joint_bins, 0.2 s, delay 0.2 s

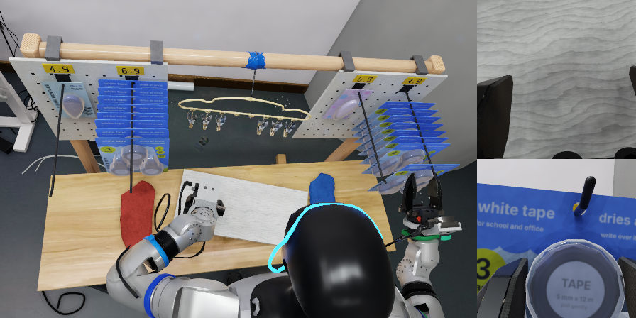R joints 15 -50 -8 6 70 -54 29, 242 -338 334, 85 7 53, 3 -100 8, 46. L joints -29 49 -45 -16 -77 31 46, 272 103 66, 63 -14 -77, -21 -98 0, 63. Camera -5 194 939, 41 -19 -89, -4 -98 19

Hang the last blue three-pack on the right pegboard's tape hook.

116 128 132 136 125 130 127 90 128 128 128 128 128 128 128 205
